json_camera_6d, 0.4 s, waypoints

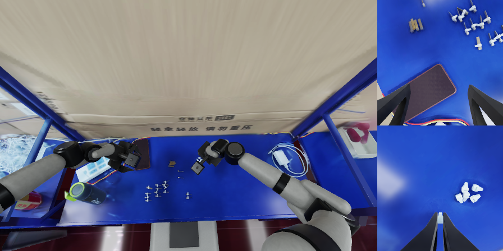R 94 164 790, -2 51 86, -74 -59 33, 6. L -221 149 693, 45 47 76, -38 87 -31, 65. Camera 800, 1 -51 -86
{"right": {"position": [0.094, 0.164, 0.790], "rotation": [-0.675, 0.627, -0.389, -0.737, -0.589, 0.331], "gripper": 0.006}, "left": {"position": [-0.221, 0.149, 0.693], "rotation": [0.804, 0.149, -0.576, -0.384, 0.869, -0.311], "gripper": 0.065}}

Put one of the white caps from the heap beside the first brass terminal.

{"right": {"position": [0.059, 0.229, 0.746], "rotation": [-0.888, 0.393, -0.240, -0.461, -0.768, 0.445], "gripper": 0.001}, "left": {"position": [-0.221, 0.149, 0.693], "rotation": [0.804, 0.150, -0.576, -0.385, 0.869, -0.311], "gripper": 0.067}}
